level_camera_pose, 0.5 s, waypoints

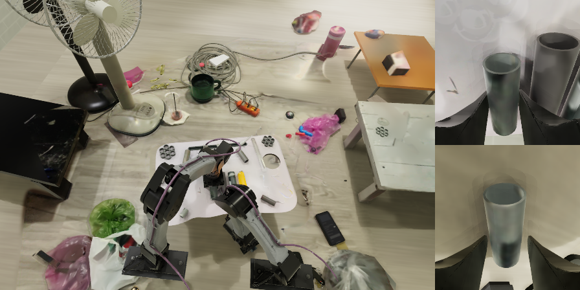R 191 1222 232, 22 95 23, 81 -31 50, 46. L 4 965 419, -2 98 17, 99 0 12, 33. Camera 985, 2 84 55, 100 -2 0
R548806308522595523581469550046 L501741355498598517599500512033

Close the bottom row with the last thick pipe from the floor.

R548806308521595523581470549000 L501741355499598517599499512048
